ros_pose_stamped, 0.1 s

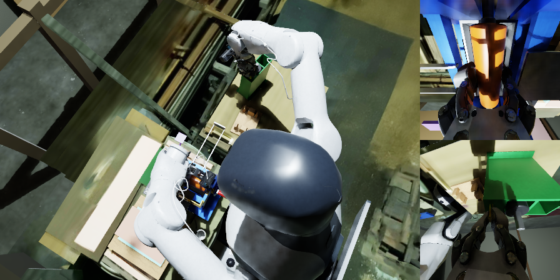R 333 -557 183, -25 0 -97, -20 -98 5, 3. L 327 -22 107, -25 0 -97, -4 100 1, 53. Camera 150 125 1337, 15 -27 -95, -87 -50 0
right_pose: {position: {x: 0.3332, y: -0.5570, z: 0.1828}, orientation: {x: 0.987, y: -0.103, z: -0.123, w: 0.012}}
right_gripper: {position: 0.0030}
left_pose: {position: {x: 0.3274, y: -0.0222, z: 0.1072}, orientation: {x: 0.019, y: -0.992, z: 0.000, w: 0.124}}
left_gripper: {position: 0.0526}

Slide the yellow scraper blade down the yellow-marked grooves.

right_pose: {position: {x: 0.3336, y: -0.5552, z: 0.2119}, orientation: {x: 0.987, y: -0.102, z: -0.122, w: 0.012}}
right_gripper: {position: 0.0000}
left_pose: {position: {x: 0.3274, y: -0.0221, z: 0.1177}, orientation: {x: 0.019, y: -0.992, z: -0.001, w: 0.123}}
left_gripper: {position: 0.0650}
